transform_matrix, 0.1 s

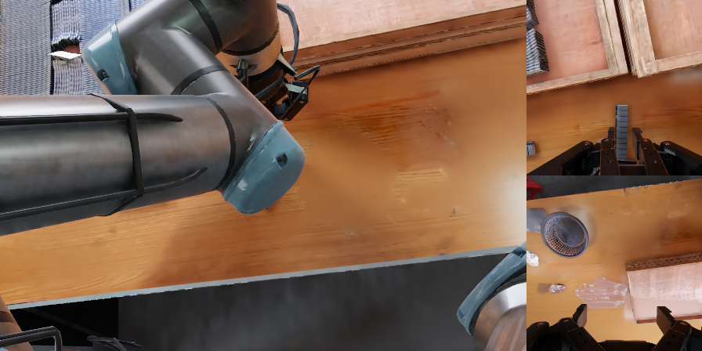R 374 -361 412, 48 1 -88, -2 100 0, 88. L 379 84 29, 0 0 -100, 0 -100 0, 26. Camera 7 5 713, 39 10 -91, 4 -100 -9
right matrix: -0.878 -0.020 0.478 0.374 -0.019 1.000 0.007 -0.361 -0.478 -0.003 -0.878 0.412; gripper: 0.088
left matrix: 1.000 0.000 -0.002 0.379 0.000 -1.000 0.004 0.084 -0.002 -0.004 -1.000 0.029; gripper: 0.026

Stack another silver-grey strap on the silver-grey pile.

left matrix: 1.000 0.015 -0.002 0.378 0.015 -1.000 0.002 0.084 -0.002 -0.002 -1.000 0.013
